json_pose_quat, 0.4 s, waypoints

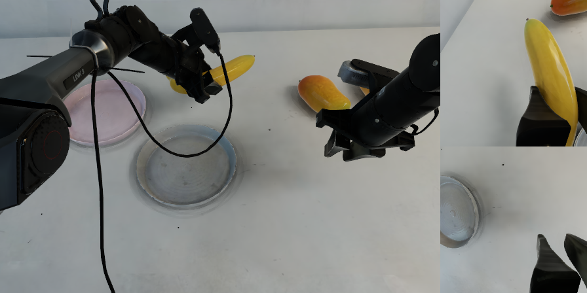R 362 -126 97, 22 30 -93, -8 -94 -32, 25. L 547 82 87, 39 -52 -76, -90 -39 -20, 37. Camera 1 42 564, 62 3 -78, 1 -100 -4
{"right": {"position": [0.362, -0.126, 0.097], "rotation": [0.157, -0.981, 0.058, -0.101], "gripper": 0.025}, "left": {"position": [0.547, 0.082, 0.087], "rotation": [0.103, 0.764, -0.544, 0.332], "gripper": 0.037}}

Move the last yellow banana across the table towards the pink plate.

{"right": {"position": [0.376, -0.032, 0.082], "rotation": [0.200, -0.976, 0.083, -0.037], "gripper": 0.024}, "left": {"position": [0.625, 0.151, 0.075], "rotation": [0.051, 0.832, -0.418, 0.362], "gripper": 0.000}}
